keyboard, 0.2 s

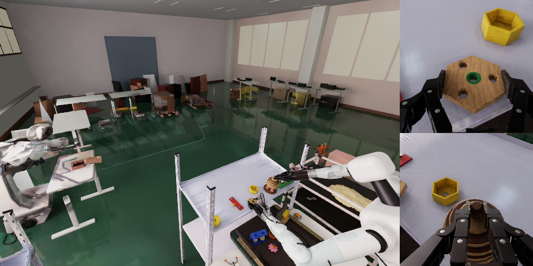R 615 981 1268, -86 39 32, 31 -10 95, 15. L 409 1102 1131, -13 35 93, 99 -2 14, 68. Camera 1421, 0 42 91, 100 0 0

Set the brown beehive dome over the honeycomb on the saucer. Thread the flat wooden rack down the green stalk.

R> d18 f2 s11 k1 q1 j1 x15 L> d25 r4 s38 k2 e7 x41
